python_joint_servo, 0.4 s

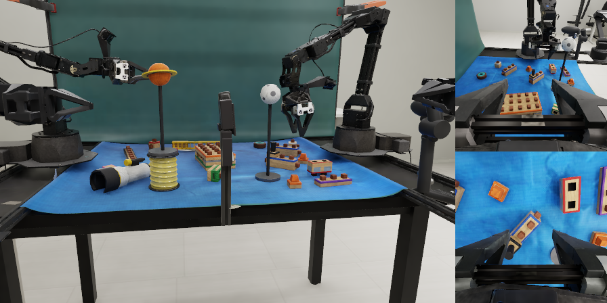R joints 15 -10 39 2 71 -165, -65 -247 122, 1 -17 -99, -100 1 -2, 55. L joints 0 -53 71 -2 -15 -1, -1 185 287, 0 -100 -5, -100 -1 5, 56. Camera -979 107 274, 96 -14 -22, -15 -99 0
right.servo_j([0.261, -0.174, 0.673, 0.031, 1.248, -2.883])
right.gripper.move(0.055)
left.servo_j([-0.009, -0.928, 1.246, -0.040, -0.268, -0.011])
left.gripper.move(0.056)

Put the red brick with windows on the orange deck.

right.servo_j([0.442, -0.136, 0.708, 0.079, 1.214, -2.793])
right.gripper.move(0.056)
